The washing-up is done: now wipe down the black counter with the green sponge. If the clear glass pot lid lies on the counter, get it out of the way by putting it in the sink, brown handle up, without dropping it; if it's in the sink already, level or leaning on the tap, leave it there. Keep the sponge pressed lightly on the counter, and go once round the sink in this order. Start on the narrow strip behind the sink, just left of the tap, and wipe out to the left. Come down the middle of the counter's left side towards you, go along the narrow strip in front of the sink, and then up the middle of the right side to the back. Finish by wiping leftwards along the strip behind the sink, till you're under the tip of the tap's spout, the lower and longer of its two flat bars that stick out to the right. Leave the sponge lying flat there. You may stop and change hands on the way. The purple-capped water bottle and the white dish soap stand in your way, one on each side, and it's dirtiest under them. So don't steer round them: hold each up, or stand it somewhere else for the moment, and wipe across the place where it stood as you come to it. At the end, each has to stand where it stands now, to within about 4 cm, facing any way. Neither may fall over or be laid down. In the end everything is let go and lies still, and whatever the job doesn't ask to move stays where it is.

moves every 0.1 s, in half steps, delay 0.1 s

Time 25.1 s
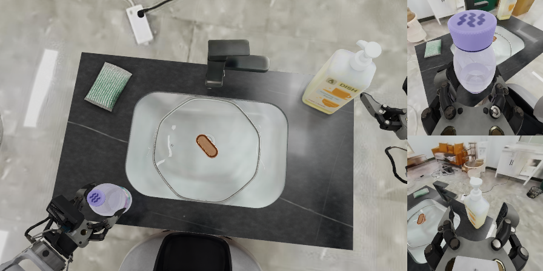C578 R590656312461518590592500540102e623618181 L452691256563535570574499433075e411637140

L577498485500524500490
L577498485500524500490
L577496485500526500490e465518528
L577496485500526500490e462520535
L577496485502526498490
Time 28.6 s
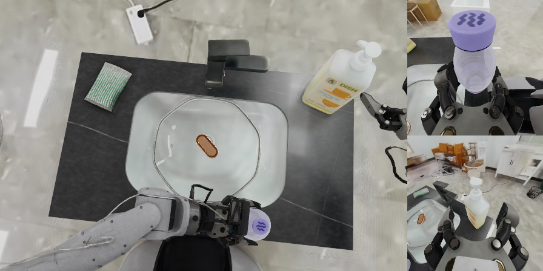C578 R590656312461518590592500540102e623618181 L532700239593535490489500401074e406668206

L500504498
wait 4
L500500500500500500533
L500500500500500500533
L500500500500500500528
L500500500500500500508
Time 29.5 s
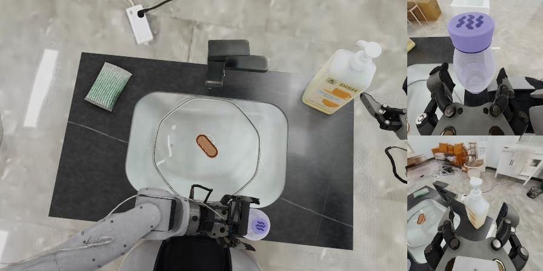C578 R590656312461518590592500540102e623618181 L532701239593535489489500401105e405668206

hold
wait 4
L476498503
L454496505
L434496507
L430494506
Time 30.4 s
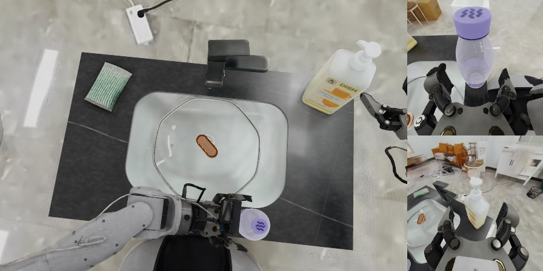C578 R590656312461518590592500540102e623618181 L525700240593534489489500401106e400665206

L427496512
L427496516500498502500e440462505
L433500532501492506500e446462506
L438504541501488508500
L447504550503484508500
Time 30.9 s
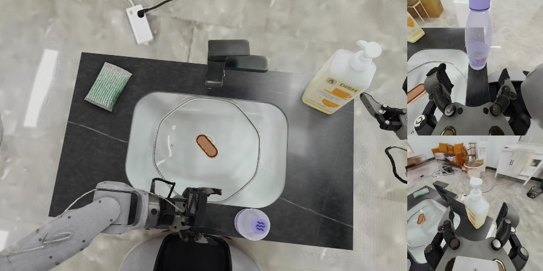C578 R590656312461518590592500540102e623618181 L508699246593537494494499400106e387658206

L450508554503482508500
L452508554501482508500
L452510556501482510500
L452508556501482510500
L452506556501480510500
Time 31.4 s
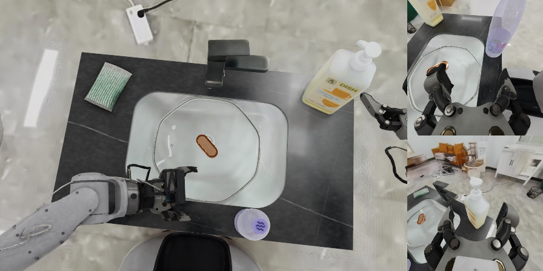C578 R590656312461518590592500540102e623618181 L496702260589544509510501400106e382653205

L452508556499480510500
L452508554499482508500
L450508556499482508500
L448512556499482510500
L450510556499482510500
